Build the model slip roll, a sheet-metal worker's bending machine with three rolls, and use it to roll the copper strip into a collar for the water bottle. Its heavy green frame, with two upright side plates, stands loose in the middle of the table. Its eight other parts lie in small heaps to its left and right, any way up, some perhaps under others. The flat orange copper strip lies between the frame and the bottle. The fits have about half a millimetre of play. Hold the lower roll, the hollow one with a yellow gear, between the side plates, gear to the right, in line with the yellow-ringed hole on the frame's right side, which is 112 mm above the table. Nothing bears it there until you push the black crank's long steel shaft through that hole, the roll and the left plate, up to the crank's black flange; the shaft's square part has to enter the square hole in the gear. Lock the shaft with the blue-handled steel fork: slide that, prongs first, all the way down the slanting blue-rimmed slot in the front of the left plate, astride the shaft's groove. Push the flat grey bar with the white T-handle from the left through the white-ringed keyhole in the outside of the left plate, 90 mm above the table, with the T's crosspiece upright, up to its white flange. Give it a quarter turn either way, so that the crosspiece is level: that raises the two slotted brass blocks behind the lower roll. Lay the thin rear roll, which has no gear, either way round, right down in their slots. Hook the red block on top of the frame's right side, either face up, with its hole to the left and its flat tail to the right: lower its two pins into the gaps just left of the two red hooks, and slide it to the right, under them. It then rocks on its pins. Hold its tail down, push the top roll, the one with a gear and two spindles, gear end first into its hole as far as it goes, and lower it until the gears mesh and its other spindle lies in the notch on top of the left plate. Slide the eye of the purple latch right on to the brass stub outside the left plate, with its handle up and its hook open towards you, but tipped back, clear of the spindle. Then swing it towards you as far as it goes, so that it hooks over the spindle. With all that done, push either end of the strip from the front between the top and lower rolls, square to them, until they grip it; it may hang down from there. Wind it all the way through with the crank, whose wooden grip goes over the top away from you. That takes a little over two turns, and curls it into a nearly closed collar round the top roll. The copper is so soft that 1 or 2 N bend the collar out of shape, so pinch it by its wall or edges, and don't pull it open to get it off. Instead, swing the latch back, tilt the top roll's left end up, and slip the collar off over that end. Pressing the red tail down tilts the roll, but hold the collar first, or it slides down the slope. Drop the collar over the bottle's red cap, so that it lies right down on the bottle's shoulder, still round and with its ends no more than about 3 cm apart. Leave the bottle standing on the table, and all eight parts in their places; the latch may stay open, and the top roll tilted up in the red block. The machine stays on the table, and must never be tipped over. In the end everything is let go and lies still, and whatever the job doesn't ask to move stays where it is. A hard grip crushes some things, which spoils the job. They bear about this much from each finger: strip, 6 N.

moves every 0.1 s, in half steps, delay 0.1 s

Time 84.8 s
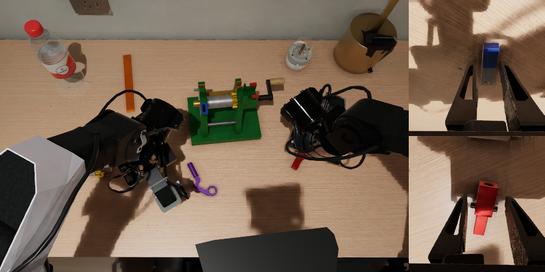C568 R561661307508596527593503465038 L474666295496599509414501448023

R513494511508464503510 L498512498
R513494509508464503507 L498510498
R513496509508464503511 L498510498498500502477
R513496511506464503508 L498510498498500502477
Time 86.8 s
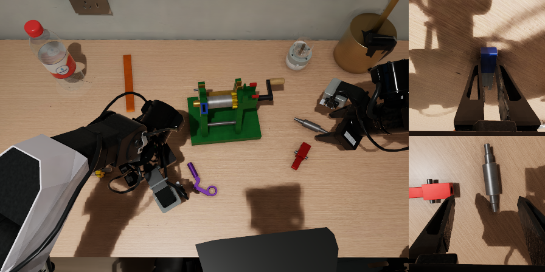C568 R571656317459587528556500583062 L474667295496600509414501448014

R505500507500488502500 L498506498
R504498504502482502500 L498506498
R506500505500490500500 L500506500
R504502502 L500506500
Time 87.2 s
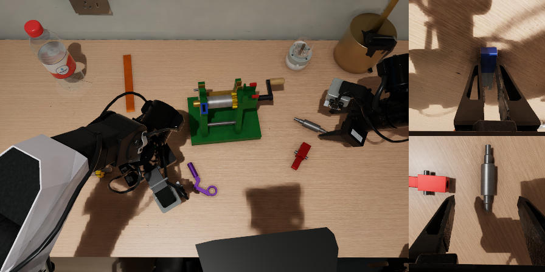C568 R572655318456586524546499589062 L474667295496600509414501448014

L500506498
L500506498
L500506498
L498506500
L498506500
L500506500
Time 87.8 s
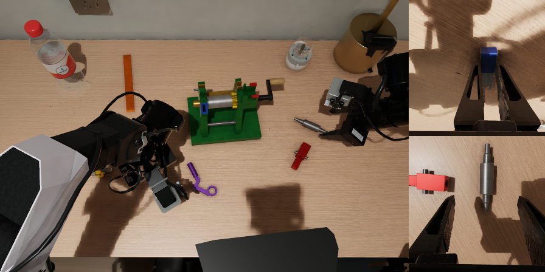C568 R572655318456586524546499589062 L474667295496600509414501448014

L500506498
L498506498
R491520507500500500472 L500484500
R485540512500500500472 L502464500500500500490
R479548510498498500483 L510450503501498490490
R477544504 L517442508504496480490
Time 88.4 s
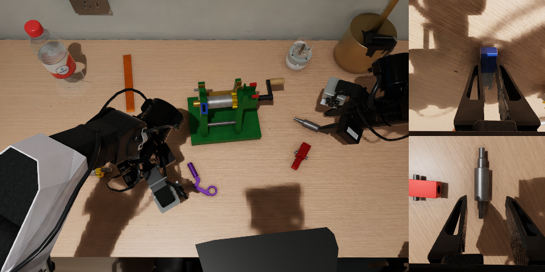C568 R571659321455586525546499589036 L474665294495600506414499449014

R479536506 L523440510505494468490
R481532506 L525436515508494461490
R486522501 L525438515508492459490
R492510497 L525440515508492459490
